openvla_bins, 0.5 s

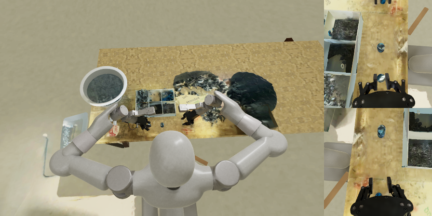R 142 82 1198, -55 48 69, -18 -87 46, 33. L -85 102 1183, 56 28 78, 19 87 -46, 19. Camera 1158, -1 -46 -89

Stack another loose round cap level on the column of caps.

145 128 131 127 125 124 118 143 126 127 128 128 128 35
